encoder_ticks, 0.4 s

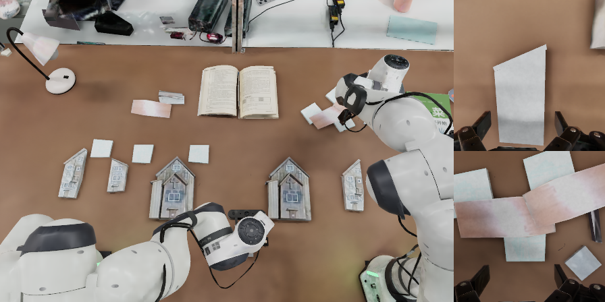R joints 53 37 -49 -116 41 134 -46, 585 -462 67, -1 0 -100, 44 -90 0, 87. L joints -105 33 23 -119 -24 147 -66, 96 -42 15, 0 0 -100, 3 -100 0, 87. Camera 1 4 1129, 38 2 -93, 3 -100 -1
2655,2472,1489,726,2511,3573,1526,87,851,2428,2311,689,1771,3721,1299,87

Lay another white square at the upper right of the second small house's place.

2657,2473,1486,728,2508,3572,1528,87,832,2384,2336,679,1805,3687,1274,87
